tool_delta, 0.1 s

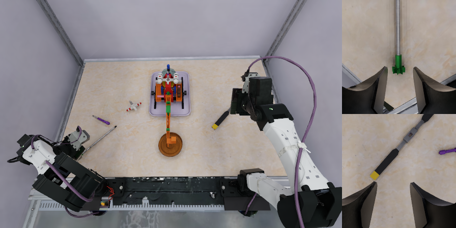R 268 666 407, 1 70 71, 100 0 -1, 55. L -439 794 251, 23 86 45, 71 17 -69, 41. Camera 855, -2 87 49, 100 2 0

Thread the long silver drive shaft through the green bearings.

R500500500500500500499 L502494493490497492501
